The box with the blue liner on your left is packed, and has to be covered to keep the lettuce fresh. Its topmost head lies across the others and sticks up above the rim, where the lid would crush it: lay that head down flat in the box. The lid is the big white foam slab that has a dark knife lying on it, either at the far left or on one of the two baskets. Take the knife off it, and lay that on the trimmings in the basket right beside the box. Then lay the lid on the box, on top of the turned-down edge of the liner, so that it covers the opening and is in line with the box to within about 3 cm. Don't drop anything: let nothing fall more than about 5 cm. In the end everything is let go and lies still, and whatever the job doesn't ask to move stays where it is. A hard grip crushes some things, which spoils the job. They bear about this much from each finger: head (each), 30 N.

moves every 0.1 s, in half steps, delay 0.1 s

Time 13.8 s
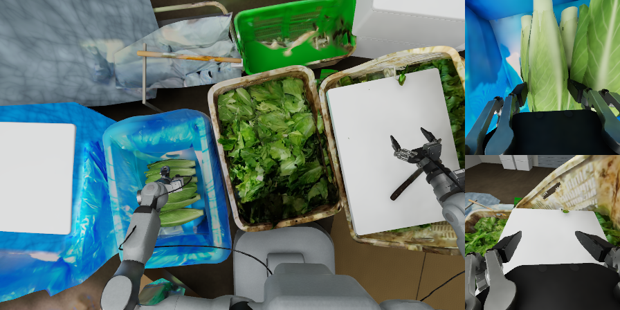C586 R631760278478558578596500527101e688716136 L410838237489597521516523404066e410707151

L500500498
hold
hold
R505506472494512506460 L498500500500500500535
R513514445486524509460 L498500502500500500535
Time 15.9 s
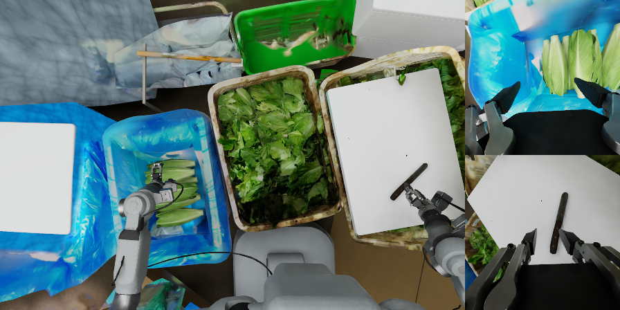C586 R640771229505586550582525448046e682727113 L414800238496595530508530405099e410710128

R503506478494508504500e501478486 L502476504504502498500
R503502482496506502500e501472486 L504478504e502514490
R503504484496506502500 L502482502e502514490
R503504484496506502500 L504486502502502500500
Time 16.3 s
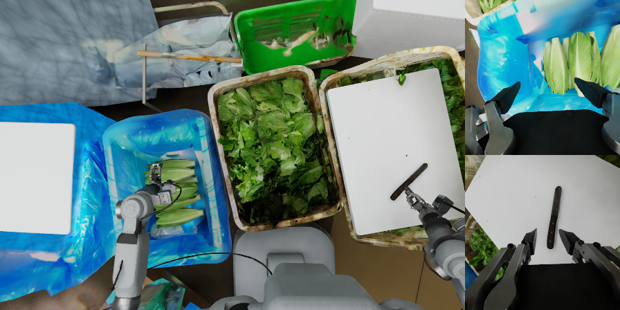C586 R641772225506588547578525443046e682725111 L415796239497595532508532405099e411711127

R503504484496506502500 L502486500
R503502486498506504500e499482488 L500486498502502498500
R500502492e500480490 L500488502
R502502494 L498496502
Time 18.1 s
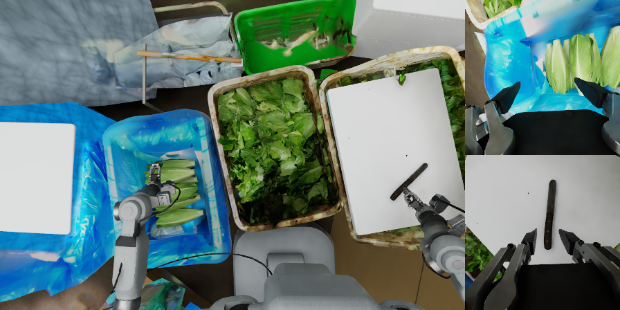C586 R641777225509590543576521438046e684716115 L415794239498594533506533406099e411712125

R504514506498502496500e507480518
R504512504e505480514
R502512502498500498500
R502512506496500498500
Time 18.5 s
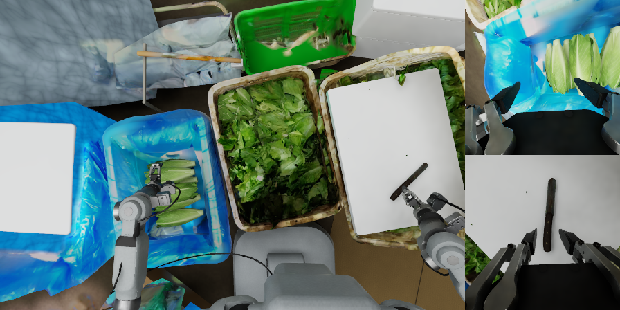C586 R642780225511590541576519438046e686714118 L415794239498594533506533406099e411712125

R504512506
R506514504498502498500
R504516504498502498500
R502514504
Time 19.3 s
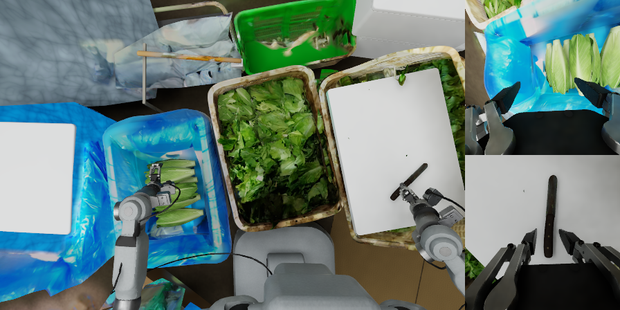C586 R642784228515591539575515436046e687711124 L415794239498594533506533406099e411712125

R504516504498502498500
R504514504
R502514502
R502514502498500498500
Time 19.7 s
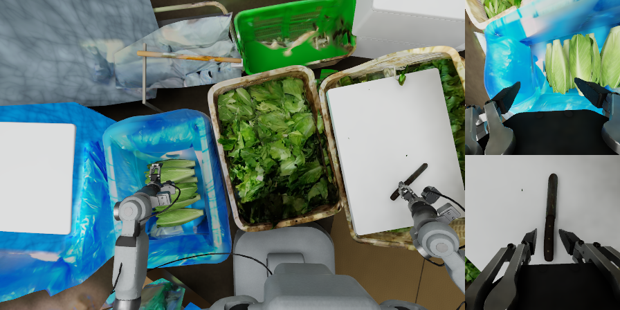C586 R643786229516591538575514436046e688710127 L415794239498594533506533406099e411712125

R502512502e503490516
R502514502
R504514502
R502510500
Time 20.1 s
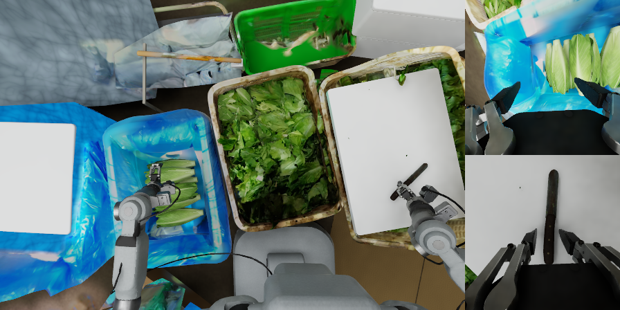C586 R643789229516591538575513436046e688709128 L415794239498594533506533406099e411712125

R502512500
R500516500
R500500500500500500500
R500500500
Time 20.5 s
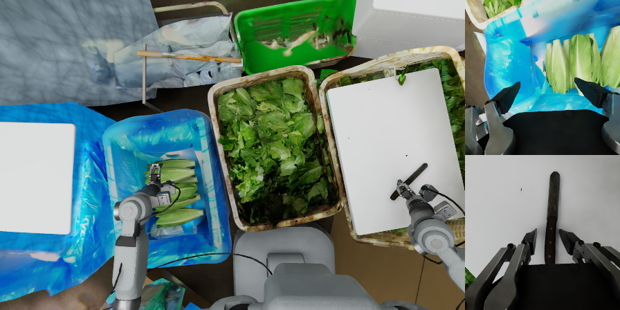C586 R643789230516591539575514436046e688709129 L415794239498594533506533406099e411712125

R500500500
hold
hold
hold
R504500498500500500460
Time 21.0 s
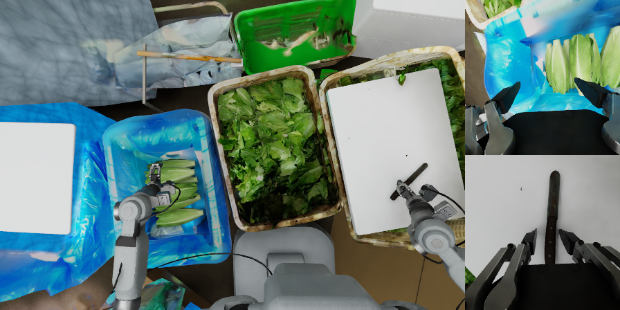C586 R643789230516591539575514436046e688709128 L415794239498594533506533406099e411712125

R508498494502500500460
R506498494502500500464
R502498498500500500480
R500498500500500500480
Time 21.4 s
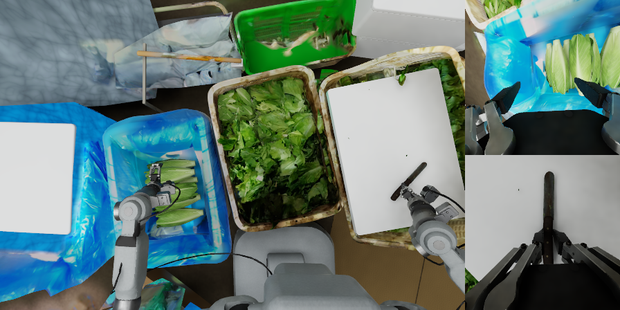C586 R644789229516591539575514436021e688709127 L415794239498594533506533406099e411712125

R500498500500500498480
hold
hold
hold
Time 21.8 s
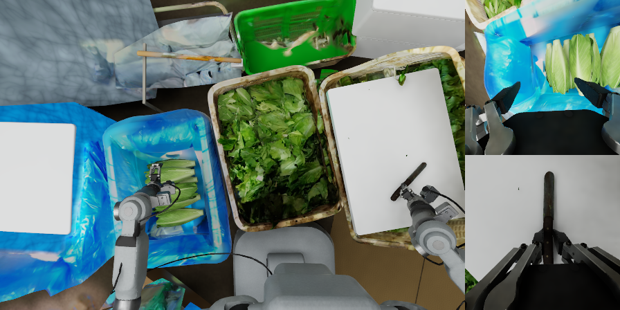C586 R644789229517591539575514436021e688709128 L415794239498594533506533406099e411712125

hold
R492472504
R484444505498500500490
R469438515500496502490
R463450518502494500490
R449472520500488500490
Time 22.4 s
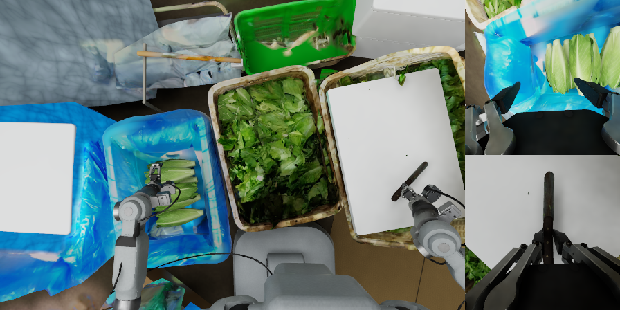C586 R639779230516591538576513436021e688709133 L415794239498594533506533406099e411712125

R435488521500484500490
R433498521500484500490
R431502519500482500490
R429504519500480500490
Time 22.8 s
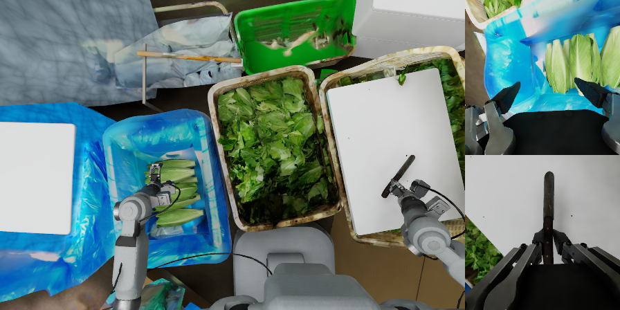C586 R626777235512591540583513446021e688707146 L415794239498594533506533406099e411712125

R429508517498482500490
R429508517498482500490
R431508519498482500490
R431506519498482500490
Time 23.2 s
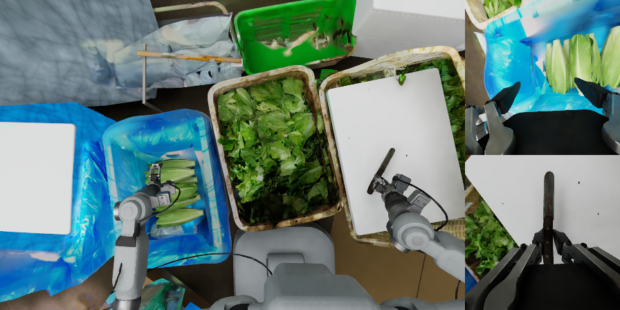C586 R612777239507591541590513458021e686704161 L415794239498594533506533406099e411712125

R431506519498482502490
R433506519498482502490e475474565
R433506519500482500490e471470567
R435504521500482498490
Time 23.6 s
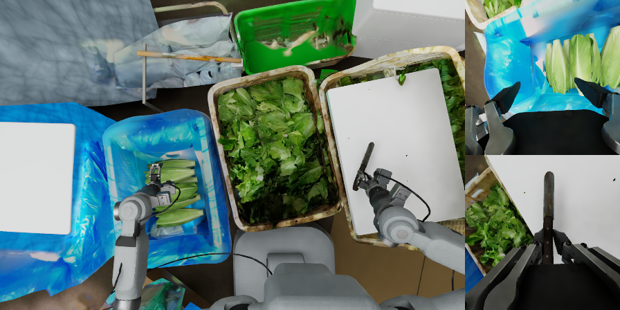C586 R597778243500591541594513470021e681700175 L415794239498594533506533406099e411712125

R433504521500482500490
R433504521500484500490
R433506521498484500490
R433506521498482500490
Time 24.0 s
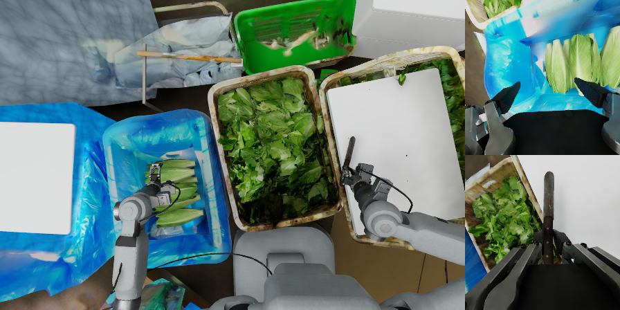C586 R583779247496591541597513482021e674697187 L415794239498594533506533406099e411712125

R435506521500482500490
R435510519500484500490
R437514521500484500490
R441520521498486500490
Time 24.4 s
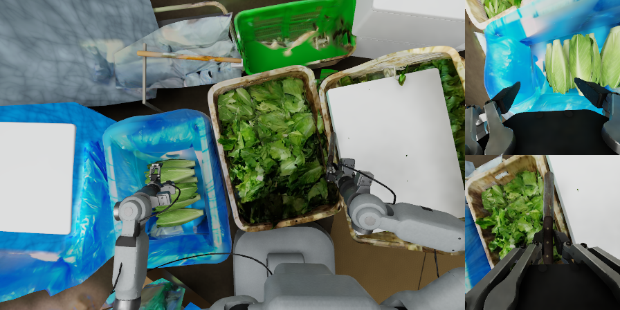C586 R570780250491591541599513494021e666696198 L415794239498594533506533406099e411712125

R443522519498486500490
R445526519500486500490
R449530518500488500490
R453538514498488500490
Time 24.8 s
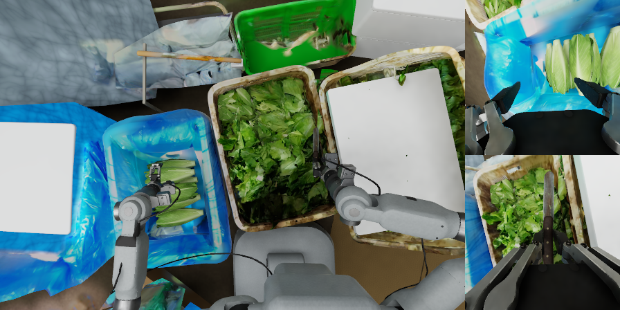C586 R559784254486591540599513504021e658697206 L415794239498594533506533406099e411712125

R455542514498488500490
R457546514498490500490
R459550514498490498490e465542528
R461554514498492498490e467544526
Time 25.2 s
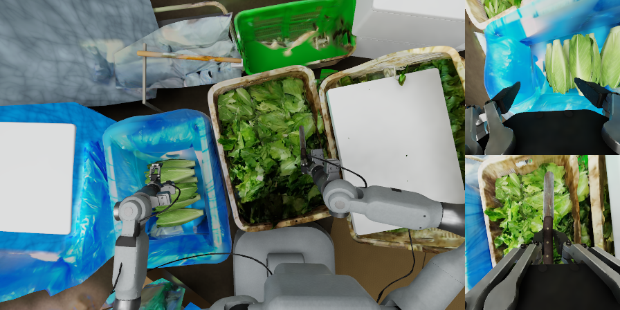C586 R550792257483591538598513513021e651702212 L415794239498594533506533406099e411712125

R461556512498494500490
R463558512498492500490
R470566509498492500490
R474570509498494500490
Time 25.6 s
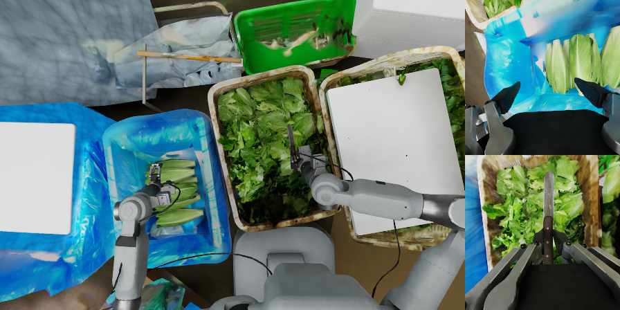C586 R541802260481591537597513518021e644708217 L415794239498594533506533406099e411712125

R474572507498494498490e459514520
R474572509e455508522
R477570513500494498490
R477570515500494500490
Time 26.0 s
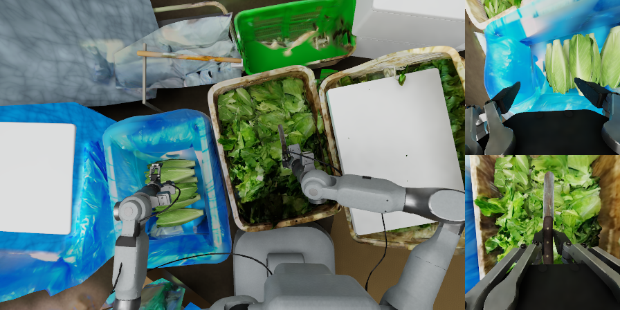C586 R535815262479591536596513523021e636712221 L415794239498594533506533406099e411712125

R478574509498494498490e453514518
R486546503e461494514
R492538508
R487538513500498500490
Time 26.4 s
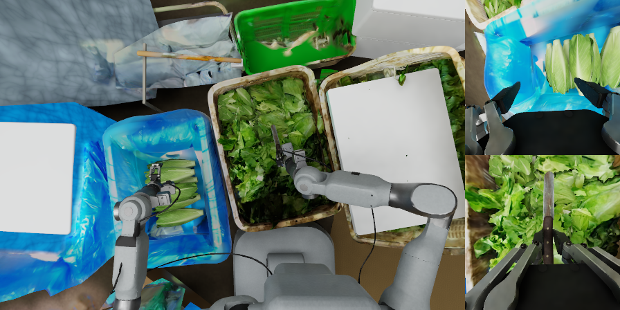C586 R531825264478591535596513525021e629714223 L415794239498594533506533406099e411712125

R484546505
R496530502e476496507
R494524502500498500490e476488509
R496520508
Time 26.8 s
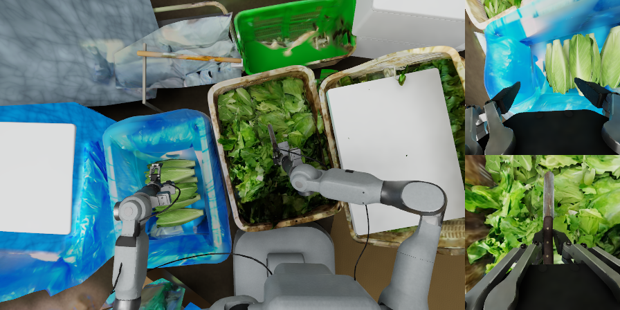C586 R528831264477591534595514527021e624716224 L415794239498594533506533406099e411712125

R498522506
R496520502500498498490
R494520500
R494520500
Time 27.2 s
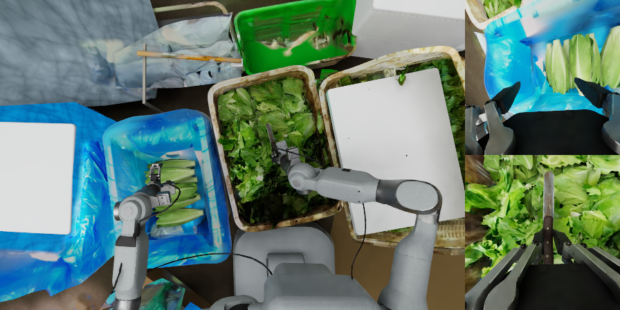C586 R527834266477591535595513528021e621716225 L415794239498594533506533406099e411712125

R496520500e484498503
R496520500498498500490e484496503
R500510502
R504504504
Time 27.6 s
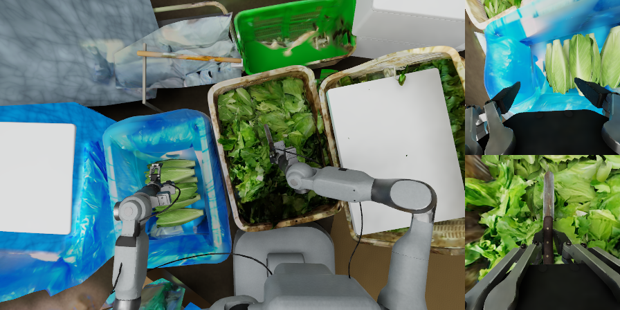C586 R526837266477591534595513529021e619716226 L415794239498594533506533406099e411712125

hold
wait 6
R500506500
R500512500
R502514498
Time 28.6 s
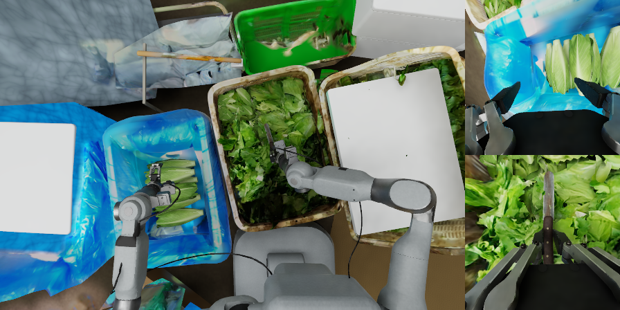C586 R526838266477591534595513529021e618717226 L415794239498594533506533406099e411712125

R502516498
R500516498
R500516498
R500516498
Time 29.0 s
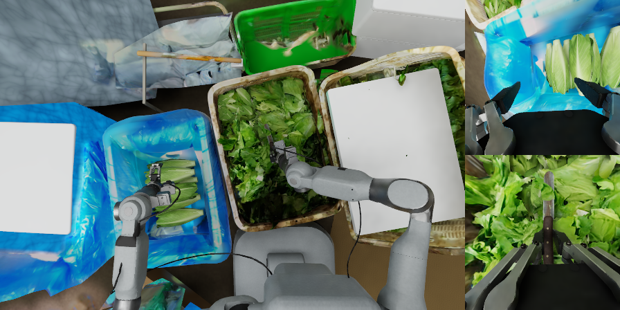C586 R526841266477591534595513529021e617718226 L415794239498594533506533406099e411712125

R500516500e488500501
R500514500e488498503
R502514500
R500500500
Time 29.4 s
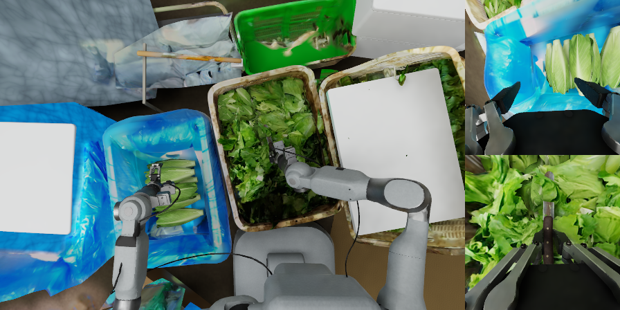C586 R525843266476591534595513529021e616718226 L415794239498594533506533406099e411712125

R500500500
hold
hold
hold
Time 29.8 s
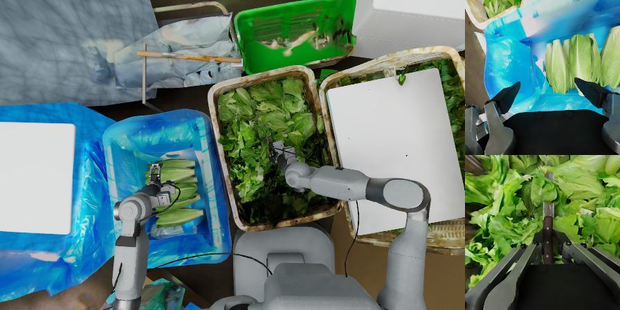C586 R525843266477591534595513529021e615718226 L415794239498594533506533406099e411712125

hold
R500500498500500500538 L530496497506504498494
R500500498500500502538 L558492497510510494494
R500488498500500502533 L576490496512514493488
R502478500500500500514 L578488498512514493488
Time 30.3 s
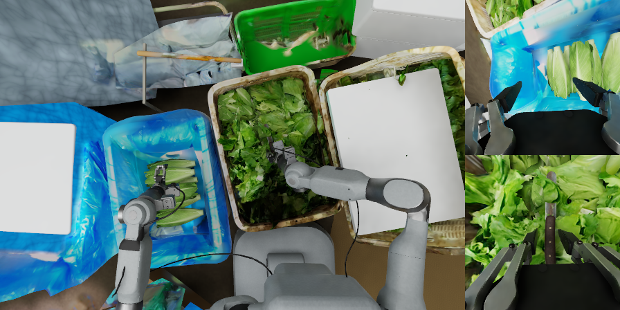C586 R525842266477591534595514529055e616717226 L424793239502592539503539408092e412714121

R500452502 L578490494512514493488
R498430504 L578492494512514495488
R502420504500500508500 L578494492512514495488
R506422502499500512500 L578492492512514493488
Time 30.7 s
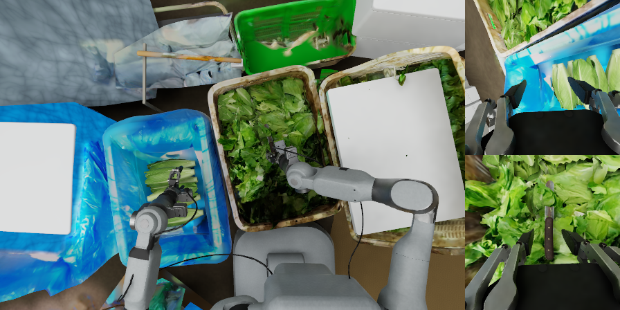C586 R526832265476591533595515529057e621711225 L439790239510588547496547412076e414716116

R512424501499502514500 L576494492512514493488
R510422496499502516500 L576494494512514493488
R512422497499502518500 L578496492512514493488
R512424497499502518500 L576496492510514494488
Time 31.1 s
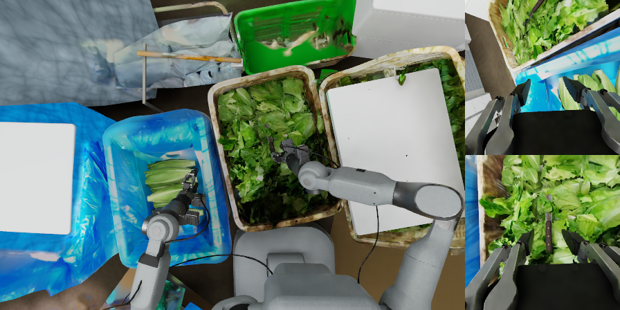C586 R529817265467589533593525527057e632704222 L453788239519582554491556418060e415717112

R512424497497502516500 L579498490510514494492
R510422496497502516500 L578498492512514493500e507512488
R510420500499502518500 L579502488510514492500e506512490
R512422499499502518500e562490463 L578500492512514493500
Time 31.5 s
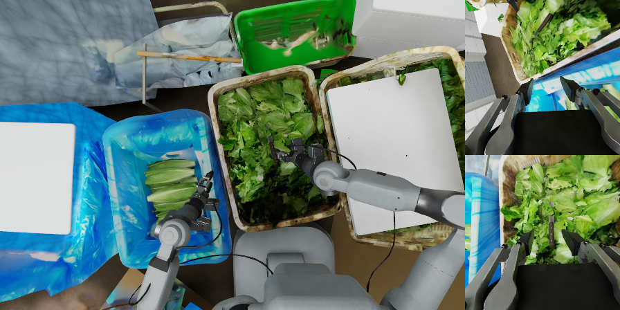C586 R532803265458585532590536524057e644700216 L468788238527577558486563424053e416718111

R516424497499502516500e562496461 L578500494512514493500
R514424497499502518500 L579504490510514492500
R516428495499502520500 L579504490510514492500
R522430495499504520500 L581506490510514492500
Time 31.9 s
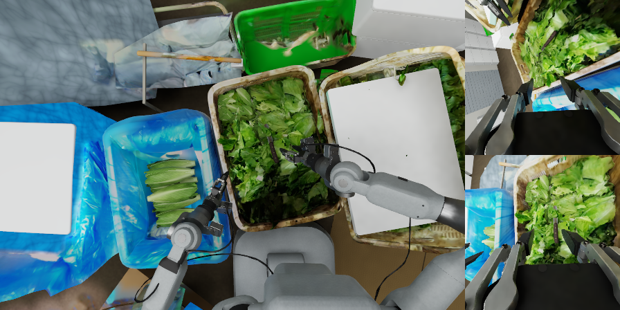C586 R536789264449580531586547522057e656698208 L483787238537569562482571432053e415718112

R526434491499504520500 L579508490510514494500
R529436489499502520500 L579508488510514494500
R535442486499502520500 L579508488510514492500
R539444486499504522500 L579508488510514492500
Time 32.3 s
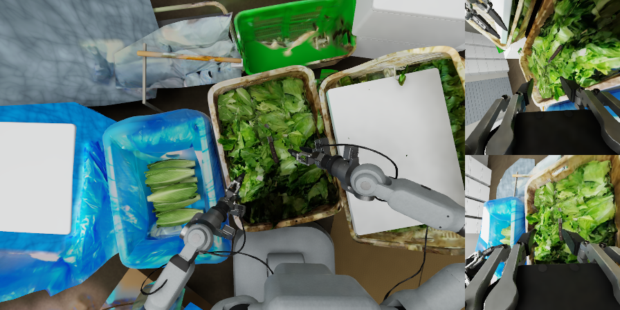C586 R542778262439573531579558519057e668698196 L498788237545561565480578441053e413715119

R543450482497504524500e558522425 L577508488510514494500
R545452482497504524500e556524421 L577508488508514494500
R549458478497506524500 L577510488508514492500
R553460477499506524500 L577510488510514494500
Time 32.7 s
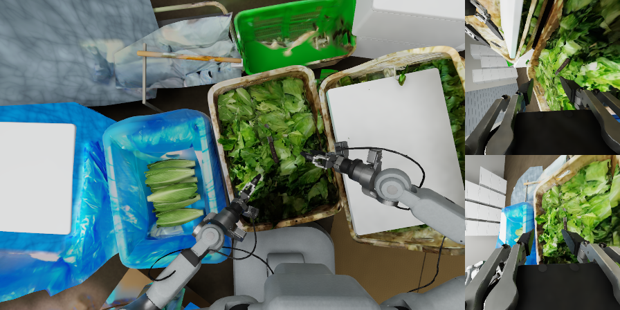C586 R552768258428562532569571514057e678702180 L514787237554553565479584450053e411709134

R555464475497504526500 L573514485510514494500
R557466475497504526500 L575512486508516494500
R559468477497506526500 L571516487508514496500
R559470475497506526500 L573512489510514496500e534482634
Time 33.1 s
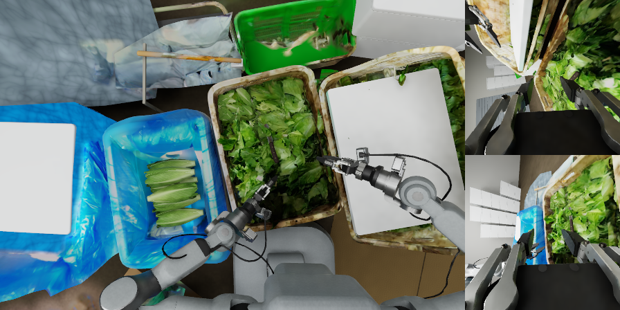C586 R563760253419548533554583511057e686705163 L529788236562545564478589460053e412703159

R559470475497504524500 L575510490510514494500e538498622
R559470477495506524500 L573510489510514494500
R561470479497506524500 L572510491510514494500
R561470477497506526500 L572506493510512494500
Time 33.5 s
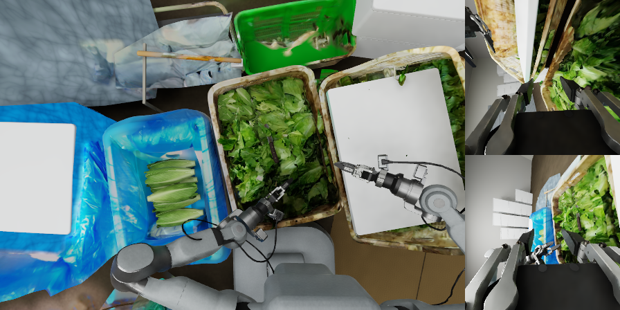C586 R575753248412534534538592507057e688707148 L544789234570537561478593469053e420704181

R539486488497504514500 L572506495512512493500
R514500499 L574506494512514493500
L572508495512514495500
L574504498512512495500
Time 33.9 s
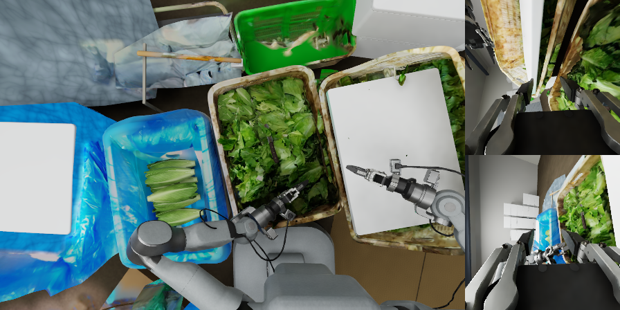C586 R579751246411529535533594505057e689708141 L559790234577528557480596480053e430710196

L574504498512512493500e565526569
L574502496512514493500e571522567
L540506496508508498500
L534508500506506498500
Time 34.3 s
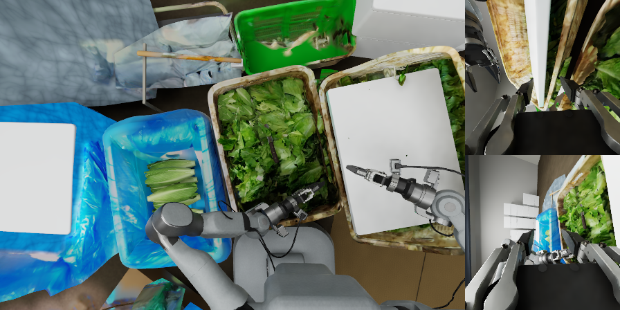C586 R579751246411529535533594505057e689708141 L572790233583520553483598489053e441715207

L542504500506508496500
L546500498508508496500e548510536
L526500499504504498500e537498528
L520504497504504498500
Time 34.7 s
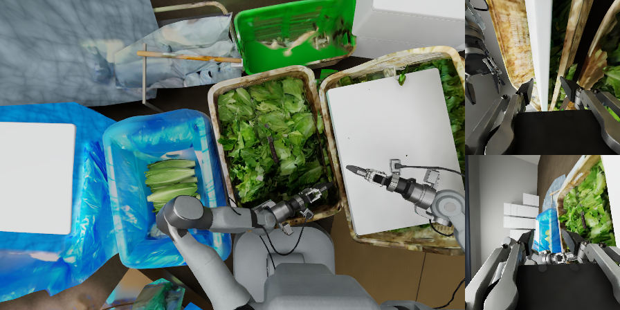C586 R579751246411529535533594505057e689708141 L580790232585516550485599493053e447718212

L518504501504504498500
L520504499504504498500
L520498499e531494520
L516500499502502498500e533492522
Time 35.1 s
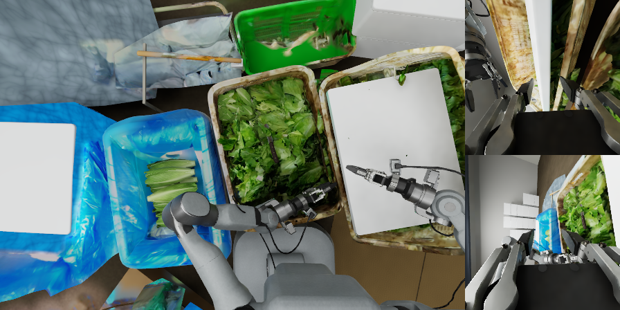C586 R579751246411529535533594506057e689708141 L583791233586514549487599496053e452718215

L514502497504504500500
L512506501
L514502501504502500500
L508500500
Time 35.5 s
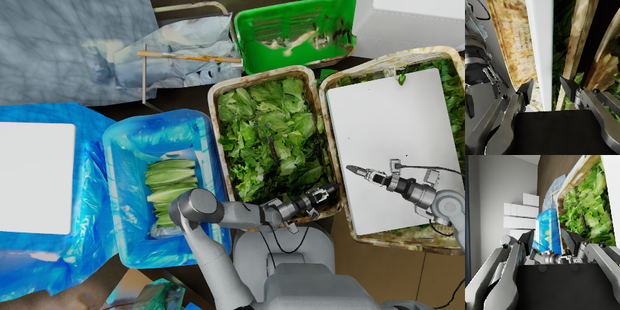C586 R579751246411529535533594506057e689708141 L586791232587513547487599498053e456717218

Le516492509
Le514490509
hold
hold
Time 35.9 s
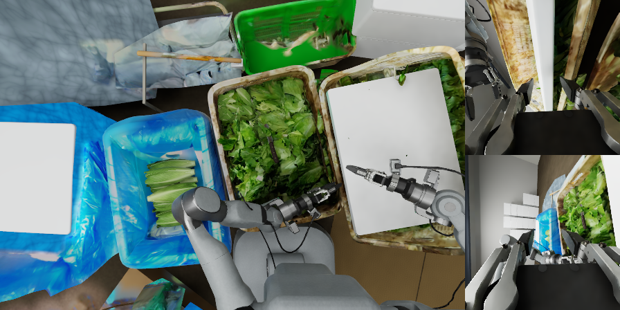C586 R579751246411529535533594506057e689708141 L587791232588512547487599499053e459717219

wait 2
L519508511500502496500
L537510522500502492500
L535508520500500494500
L529502515500500494500e539506516
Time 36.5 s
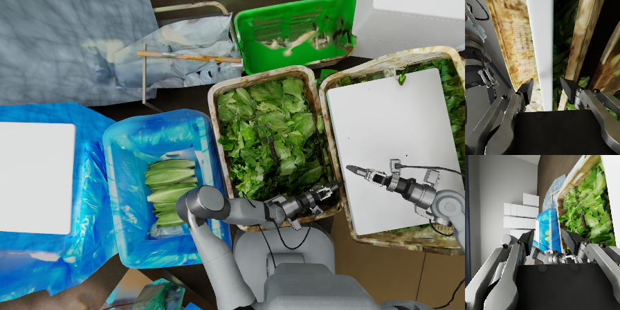C586 R579751246411529535533594506057e689708141 L591792235588509546490599499053e463720220

L527500513e543498518
L525502511
L514502509502500498500
L514500507
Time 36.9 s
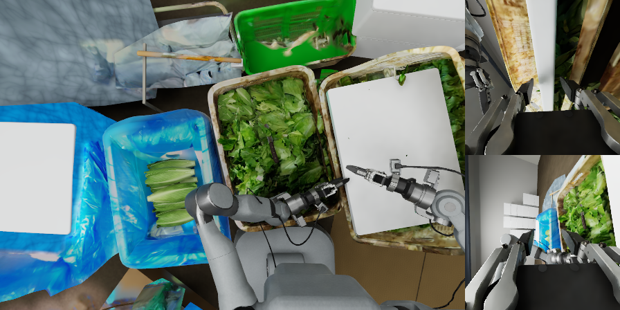C586 R579751246411529535533594506057e689708141 L596793237588507546492600500053e469720223

L516500507e526498509
L518498507500500496500e530494509
L516498505
L512504507
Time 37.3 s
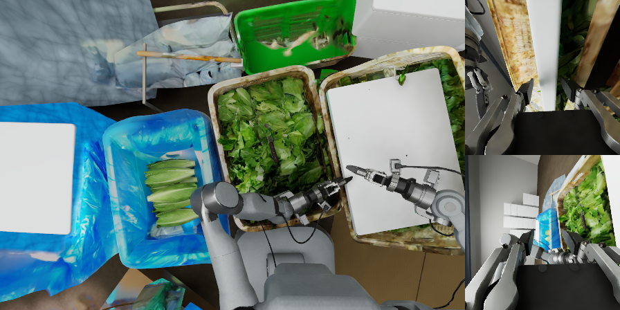C586 R579751246411529535533594506057e689708141 L598793239588505546494600500053e472721224

L512502505
L510500502
L506498500
hold
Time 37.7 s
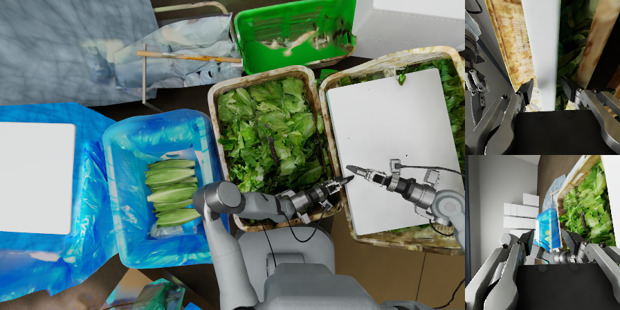C586 R579751246411529535533594506057e689708141 L600793239588505546494600500053e473721224

hold
L502494500500500494460
L502490498500500492460
L502490498500500492460
